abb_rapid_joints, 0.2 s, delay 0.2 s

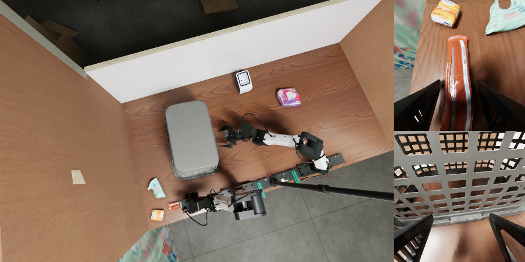R joints 51 133 84 23 -25 -11, 339 261 84, 20 90 -40, 98 -22 -1, 92. L joints 84 89 20 22 -2 -1, 35 575 14, 6 68 -73, 100 -9 0, 63. Camera 183 463 1190, 21 -7 -97, -29 -96 0
T_ROB_R: MoveAbsJ [51.3,132.7,84.3,23.2,-25.5,-10.9], vmax, fine, tool0;
T_ROB_R: g_MoveTo 91.7;
T_ROB_L: MoveAbsJ [84.1,88.6,19.7,22.0,-1.8,-0.8], vmax, fine, tool0;
T_ROB_L: g_MoveTo 62.7;

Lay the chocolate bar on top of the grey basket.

T_ROB_R: g_MoveTo 92.6;
T_ROB_L: MoveAbsJ [84.2,89.6,21.6,21.8,-2.4,-1.6], vmax, fine, tool0;
T_ROB_L: g_MoveTo 48.5;
